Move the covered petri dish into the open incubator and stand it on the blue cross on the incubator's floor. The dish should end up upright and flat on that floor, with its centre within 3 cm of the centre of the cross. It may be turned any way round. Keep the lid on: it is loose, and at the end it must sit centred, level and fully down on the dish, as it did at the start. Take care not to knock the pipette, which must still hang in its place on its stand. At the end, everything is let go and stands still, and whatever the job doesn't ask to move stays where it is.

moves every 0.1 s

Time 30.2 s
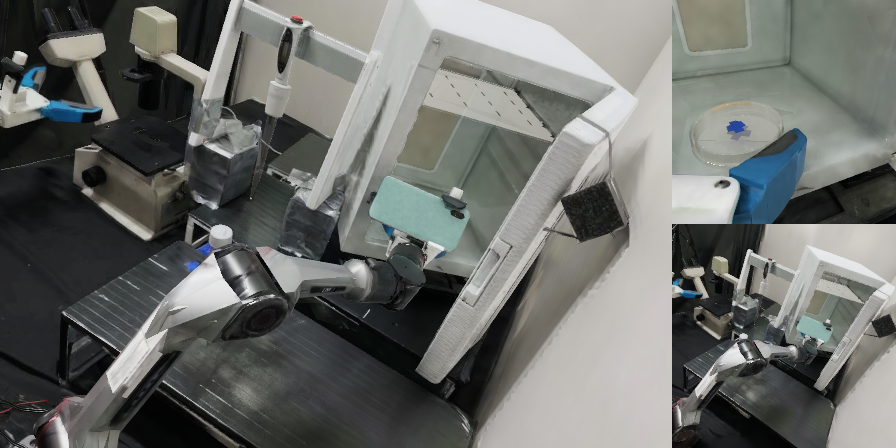C532 R582632469538518591592502461113

R491465454499507499500
R490466450500508499500
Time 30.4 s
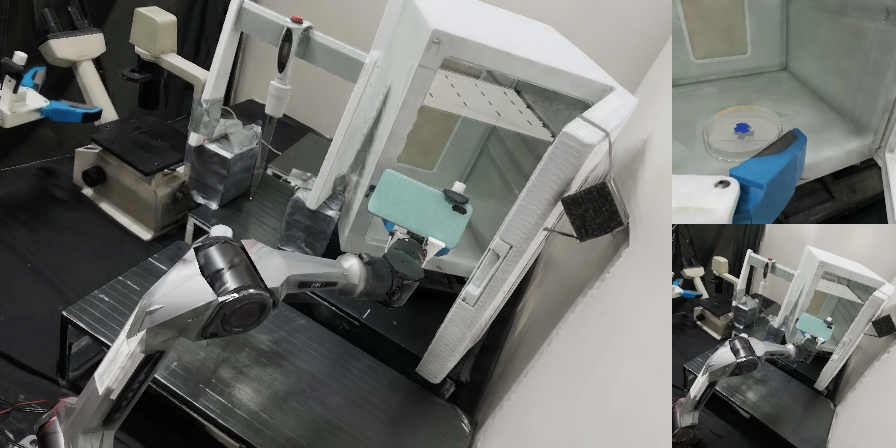C532 R580627462540518590591502459113

R490467448500510499500
R489472447499511499500
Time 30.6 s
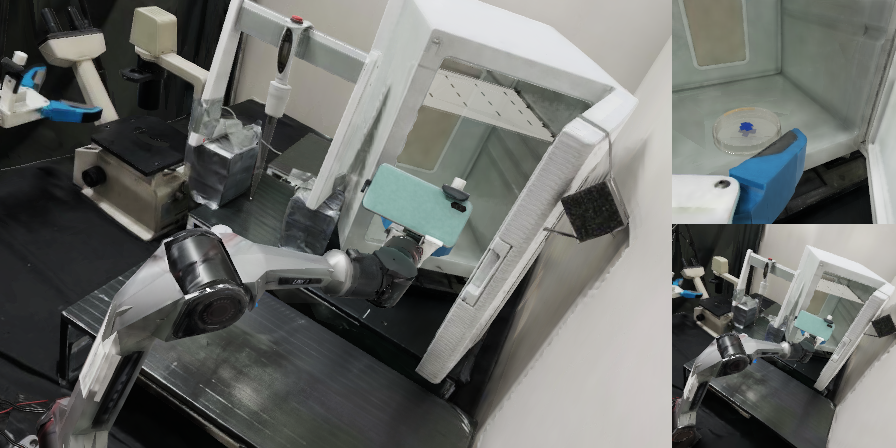C532 R577621454544518588589502455113

R486475448499511499500
R485480453499510499500
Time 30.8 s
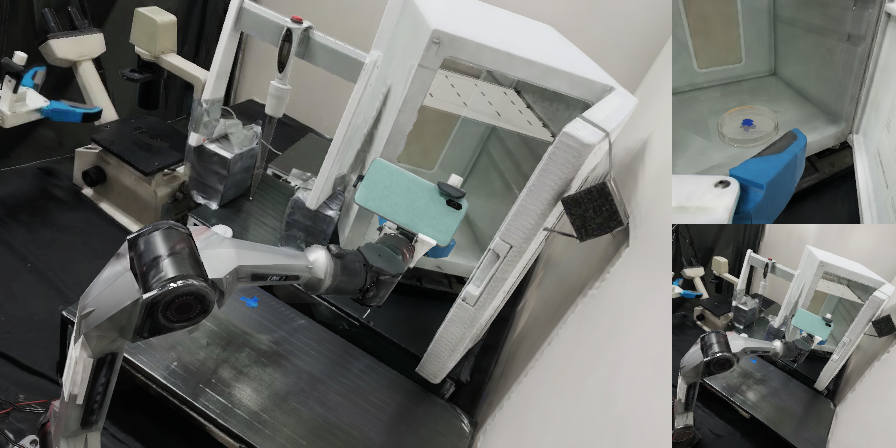C532 R575618448547518586588502452113

R485484458499509499500
R487489466499508499500
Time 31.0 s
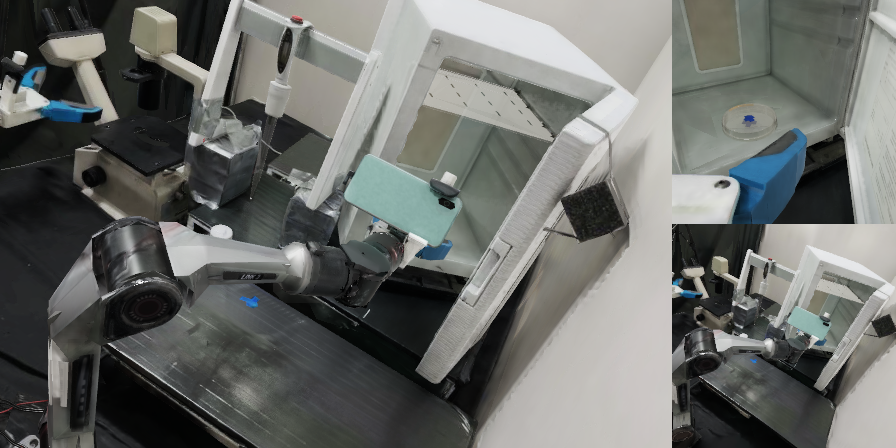C532 R570615440551518584585502448113

R490492471499507499500
R496495480499505499500
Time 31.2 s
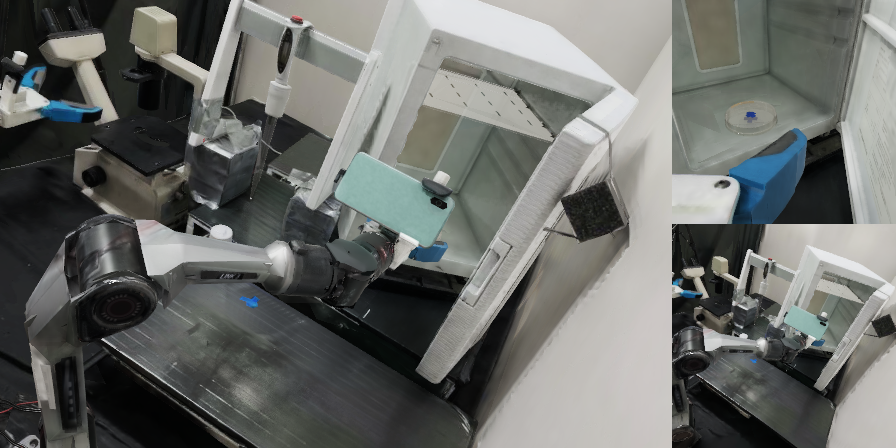C532 R568614437553518583584502446113

R502497487499504499500
R505498492499503499500
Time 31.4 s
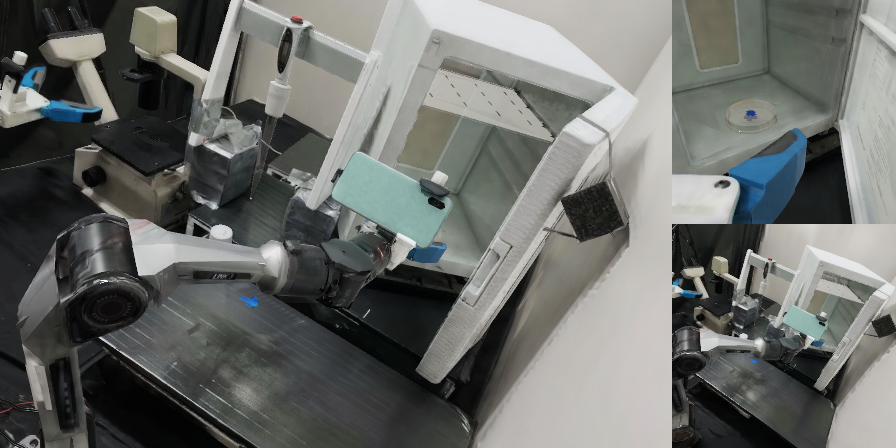C532 R567614436553518583584502446113

R505498493499503499500
R505498493
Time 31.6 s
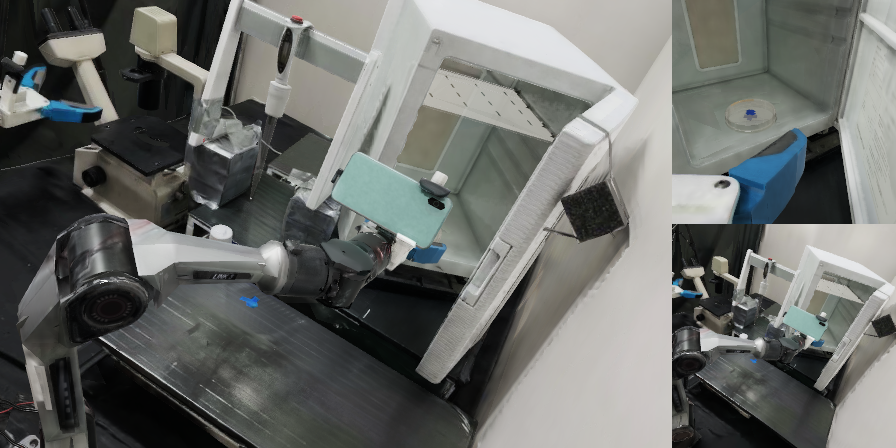C532 R567614436553519583584502445113

R506497493
R505497495
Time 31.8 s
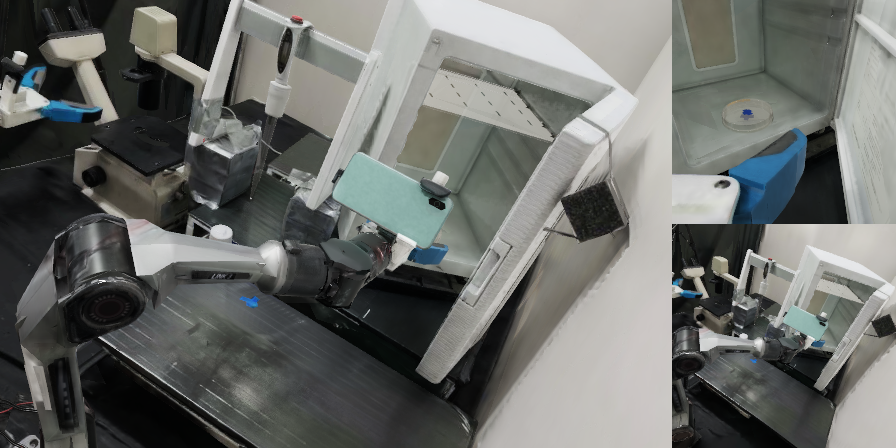C532 R568614435555519582583501444113

R503498497
R501498498
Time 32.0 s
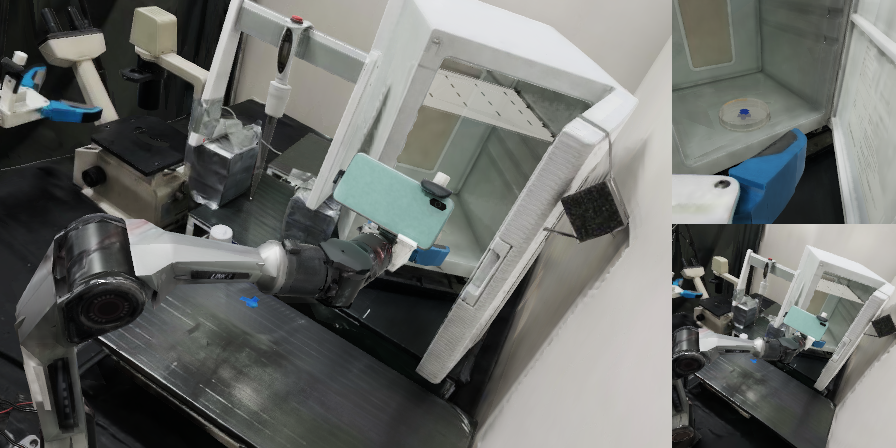C532 R569614434555519581582501443113

hold
hold
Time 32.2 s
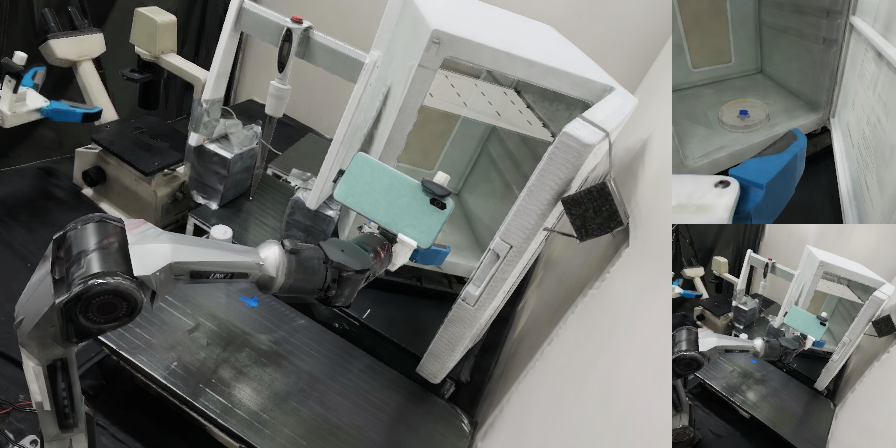C532 R569613434556519581582500443113

hold
hold
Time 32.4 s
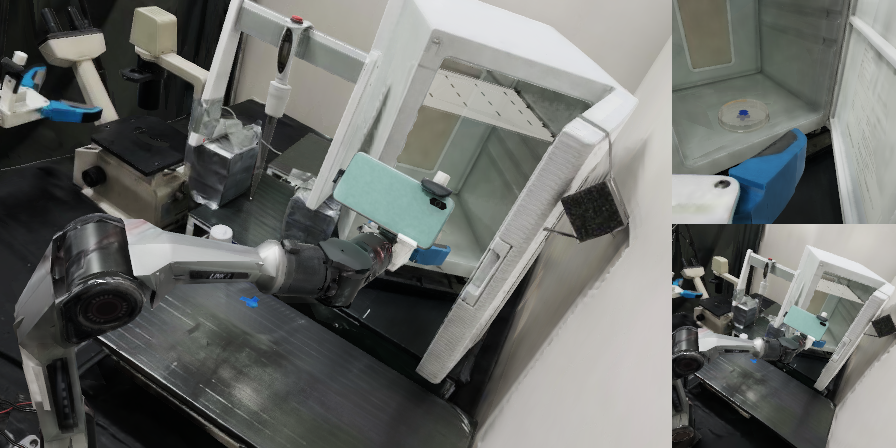C532 R569613434556519581582500443113

hold
hold
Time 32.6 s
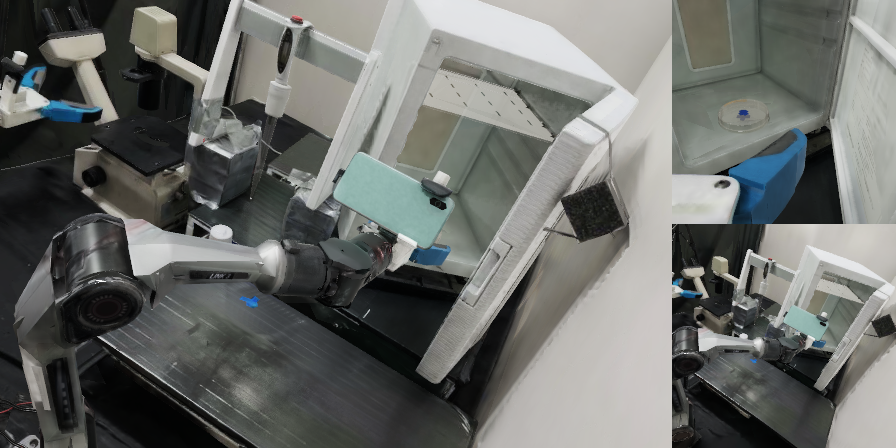C532 R569613434556519581582500443113

hold
hold
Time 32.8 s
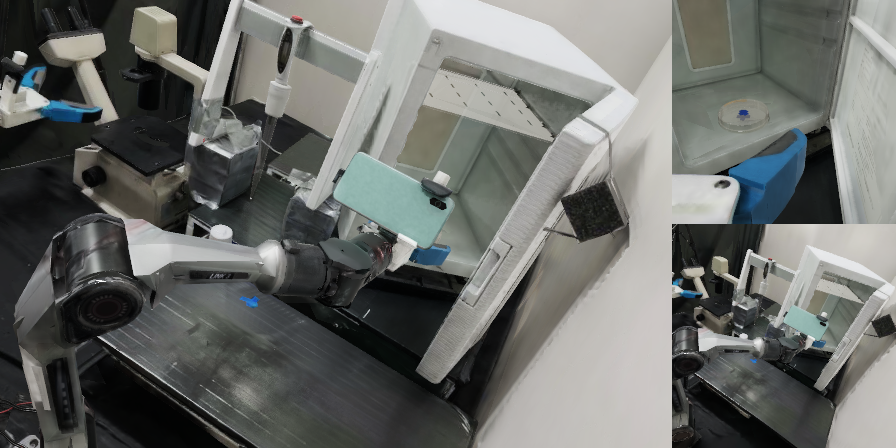C532 R569613434556519581582500443113

hold
hold
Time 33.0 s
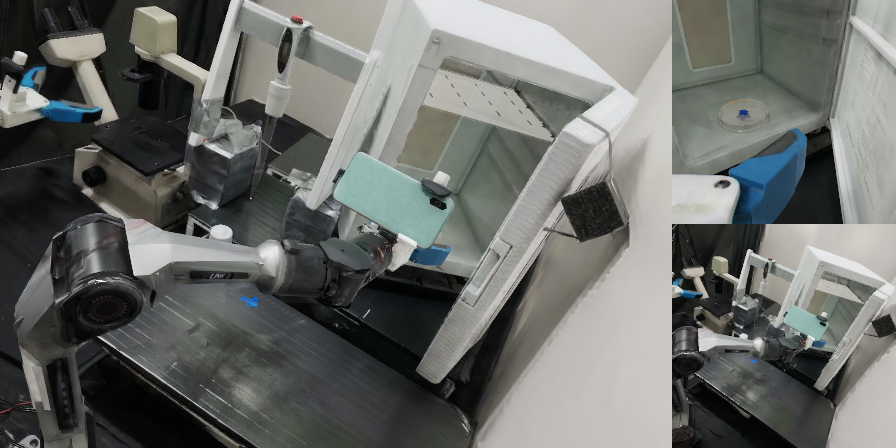C532 R569613434556519581582500443113

hold
hold
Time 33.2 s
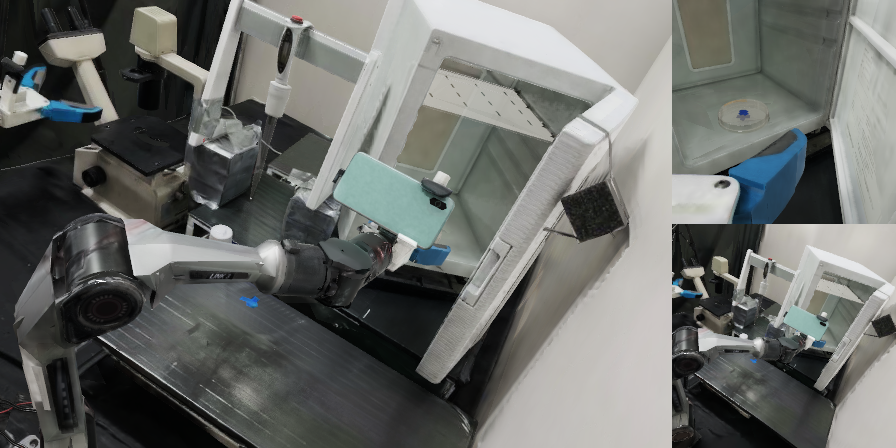C532 R569613434556519581582500443113

hold
hold
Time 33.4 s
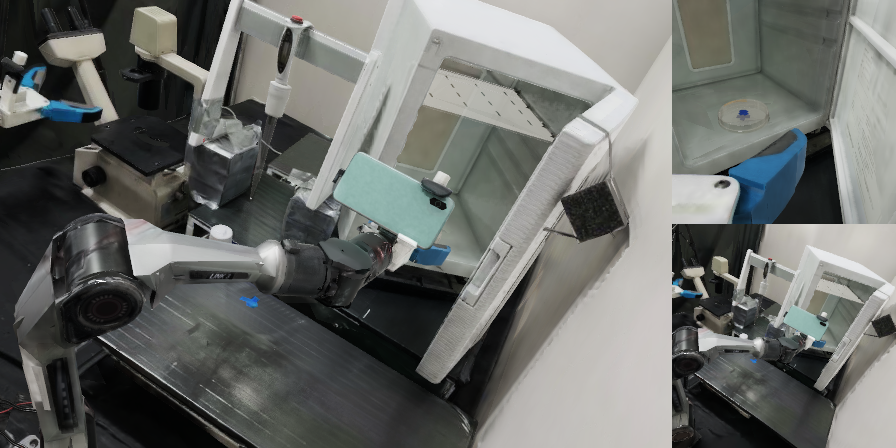C532 R569613434556519581582500443113

done
